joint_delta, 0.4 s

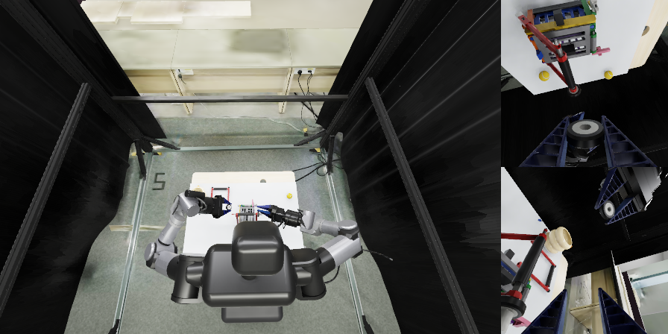R joints -43 -69 89 -99 145 41 33, 308 -63 259, 25 96 -14, 39 4 92, 35. L joints -18 46 -6 -123 80 84 -34, 312 105 297, 12 -61 -79, 98 -6 19, 36. Camera 40 -1 1440, 42 -1 -91, -2 -100 1

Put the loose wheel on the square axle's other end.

R446453574470473465628501 L487532433392333554358464
